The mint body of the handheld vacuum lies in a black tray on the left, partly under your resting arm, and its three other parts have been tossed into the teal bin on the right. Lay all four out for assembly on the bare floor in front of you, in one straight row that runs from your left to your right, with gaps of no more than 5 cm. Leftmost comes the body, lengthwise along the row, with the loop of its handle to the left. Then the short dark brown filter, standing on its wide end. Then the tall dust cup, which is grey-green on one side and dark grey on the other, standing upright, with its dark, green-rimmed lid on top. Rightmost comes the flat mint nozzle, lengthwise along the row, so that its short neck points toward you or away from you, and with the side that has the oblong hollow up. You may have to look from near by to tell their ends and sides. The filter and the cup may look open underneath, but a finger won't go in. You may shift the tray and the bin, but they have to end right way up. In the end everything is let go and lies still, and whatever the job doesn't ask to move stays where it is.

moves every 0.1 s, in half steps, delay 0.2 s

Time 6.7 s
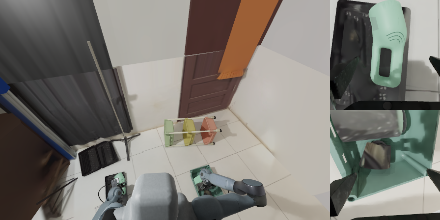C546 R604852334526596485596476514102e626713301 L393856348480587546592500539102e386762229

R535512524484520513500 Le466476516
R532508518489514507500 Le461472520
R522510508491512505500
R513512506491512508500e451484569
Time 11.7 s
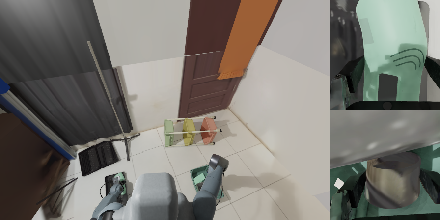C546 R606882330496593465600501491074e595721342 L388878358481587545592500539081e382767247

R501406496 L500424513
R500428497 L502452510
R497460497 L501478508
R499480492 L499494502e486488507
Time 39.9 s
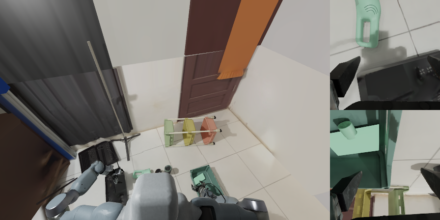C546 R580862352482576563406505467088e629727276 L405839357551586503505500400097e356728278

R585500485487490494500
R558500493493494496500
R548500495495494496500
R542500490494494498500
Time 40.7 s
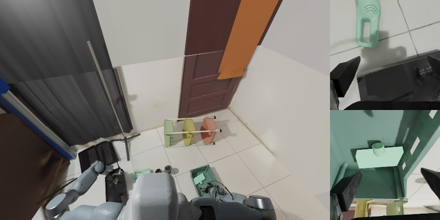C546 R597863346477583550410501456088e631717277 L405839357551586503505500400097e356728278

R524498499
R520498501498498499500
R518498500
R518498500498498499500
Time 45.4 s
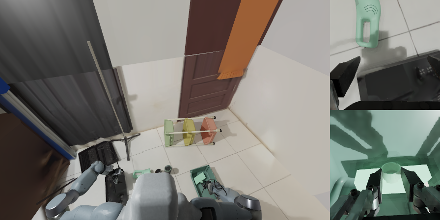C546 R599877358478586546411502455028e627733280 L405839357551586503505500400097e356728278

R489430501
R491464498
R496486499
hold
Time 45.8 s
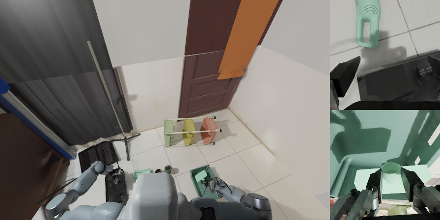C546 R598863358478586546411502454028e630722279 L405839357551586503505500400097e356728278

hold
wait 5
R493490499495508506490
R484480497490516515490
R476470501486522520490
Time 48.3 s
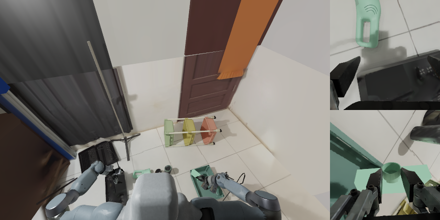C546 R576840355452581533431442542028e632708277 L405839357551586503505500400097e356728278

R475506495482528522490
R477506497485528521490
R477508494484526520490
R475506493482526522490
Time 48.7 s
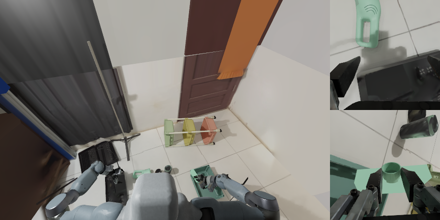C546 R570840354445576534451438561028e632710278 L405839357551586503505500400097e356728278

R475504495484528523490
R477506494482528522490
R476508491482526522490
R475510493484526523490
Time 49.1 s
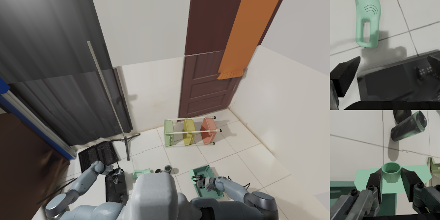C546 R565840354441572537475440577028e632713278 L405839357551586503505500400097e356728278

R475512493482528522490
R475520493484528520490
R474528494484526520490
R474538491482526522490e491554485
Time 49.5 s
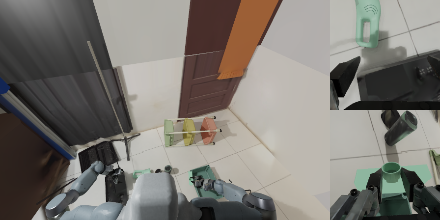C546 R560841353437566541501448585028e631718277 L405839357551586503505500400097e356728278

R477540494484528523490e488556483
R478540495484528523490
R479540493482528522490
R478540495482528522490
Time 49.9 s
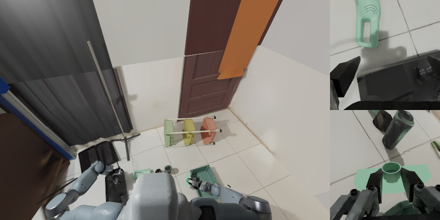C546 R554848352435561546526461588028e629727275 L405839357551586503505500400097e356728278

R475542493482526522490
R475542493482526522490
R477540494484528520490
R476540491484528520490
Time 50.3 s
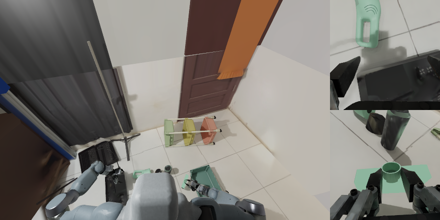C546 R549855352435556551548478585028e626737273 L405839357551586503505500400097e356728278

R476540491482526522490e473554473
R485528493490516512490e481536479
R493524499492514509490
R496526502492514509490
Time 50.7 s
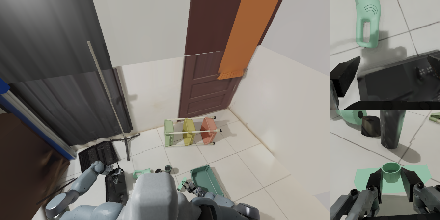C546 R544861350436553556563494577028e622745270 L405839357551586503505500400097e356728278

R488526498494512511490
R494516498496506505490
R498516496496504502490
R498516499
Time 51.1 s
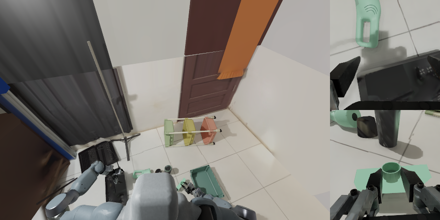C546 R542865351438552559569501572028e619750269 L405839357551586503505500400097e356728278

R498518499499502502490
R500516500499502502490e487518487
R500514500e489516485
R502512501
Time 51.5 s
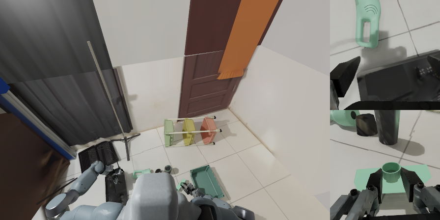C546 R542868350438552559570503571028e618752268 L405839357551586503505500400097e356728278

R503514500
R501510498
R500506500
hold
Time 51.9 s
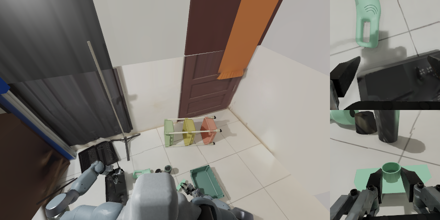C546 R542870350438552559571503571028e616754267 L405839357551586503505500400097e356728278

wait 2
R499500502500500500517
R499500502500502500517
R500500500500502500515
R498500499500500500505
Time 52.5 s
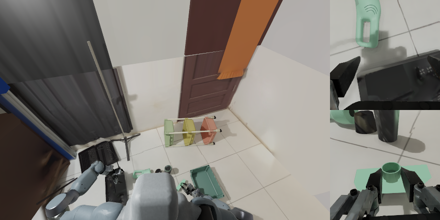C546 R542870351439552560571503570039e616754266 L405839357551586503505500400097e356728278

hold
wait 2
R500502500491500492509
R500502500483500483509
R497494503478500479507
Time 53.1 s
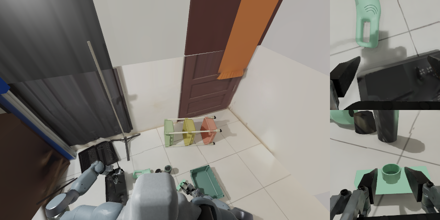C546 R542871350440555558571503570045e617753267 L405839357551586503505500400097e356728278

R493490505477500478500
R492490506475498477500
R492490506475498477500
R494490508476498475500
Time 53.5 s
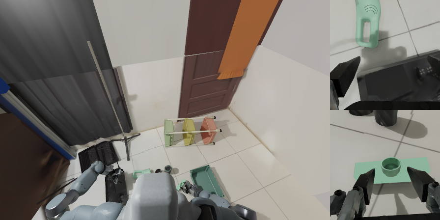C546 R543872349452575546572504569052e620749270 L405839357551586503505500400097e356728278

R492492506476498475500
R491492508476498475500
R490492510476498475500
R492494509476500475500
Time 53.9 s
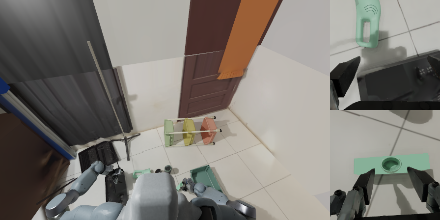C546 R544872349467590529572503569052e619749277 L405839357551586503505500400097e356728278

R492494509476500475500
R494496508475498474500e489424709
R514498509474494466500e463392747
R531500510470494457500e428386749
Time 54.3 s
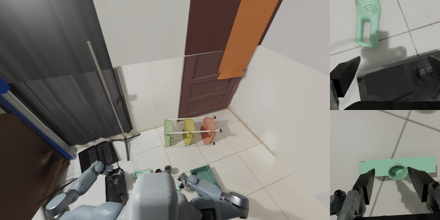C546 R539871348479597514573506568052e615749295 L405839357551586503505500400097e356728278

R541498513468494453500e391382747
R553496523469492449500e358380730
R560492534472492449500e329384702
R551492542479494457500e324402651
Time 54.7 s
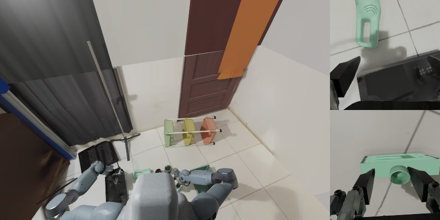C546 R537873344497600491573508568052e600735329 L405839357551586503505500400097e356728278

R538496536484494466500
R528500520489496478500
R517500517493498486500
R513500513498500493500e448482517
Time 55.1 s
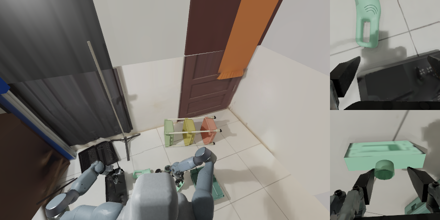C546 R541872347520595477571502571052e572721354 L405839357551586503505500400097e356728278

R508500512e472490508
R508498509
R505500504
hold
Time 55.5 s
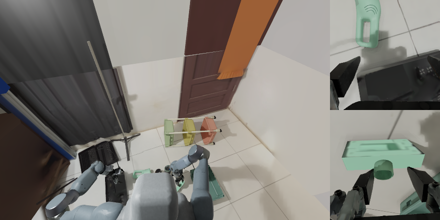C546 R543872349523594476571501571052e564719357 L405839357551586503505500400097e356728278

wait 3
R496490502500510500500
R490482502498520499500
R486476504498528499500e491474505
R483476504499530502500e486470507
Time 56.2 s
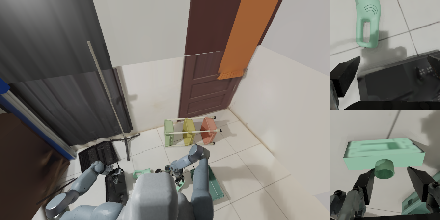C546 R542870349522594474576500565052e564717357 L405839357551586503505500400097e356728278

R494486508500522500500
R497496500500518500500
R499506494500512500500
R502512494e487504503
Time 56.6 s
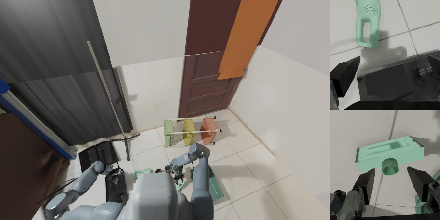C546 R539867349516594470586501551052e563714358 L405839357551586503505500400097e356728278

R501514493e482504503
R505512494498500499500
R505512494
R504514493
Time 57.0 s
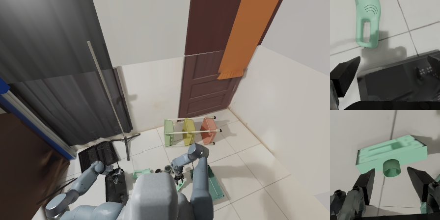C546 R540869349515594470588502548052e562715358 L405839357551586503505500400097e356728278

R501508493
R501504496
hold
hold
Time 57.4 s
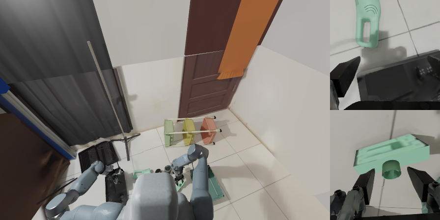C546 R540870348515594469588502548052e562716358 L405839357551586503505500400097e356728278

R500502497500500500460
R500502497500500500460
R500500497500500500460
R500500497500500500475
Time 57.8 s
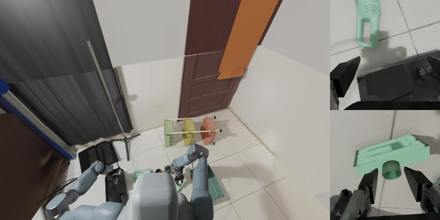C546 R540871348515594469588502548026e562716358 L405839357551586503505500400097e356728278

R500500500500500500475
R500500500500500500475
R500484500
R500468500
R499446502
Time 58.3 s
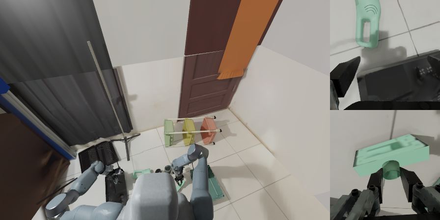C546 R540870347515594469588502548026e562714358 L405839357551586503505500400097e356728278

R502434501
R500442500
R500456500
R501478498
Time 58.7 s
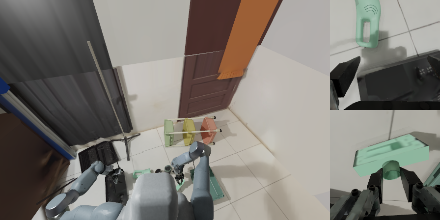C546 R540859348515594470588501548026e564707358 L405839357551586503505500400097e356728278

R501490498
R501498498
hold
hold
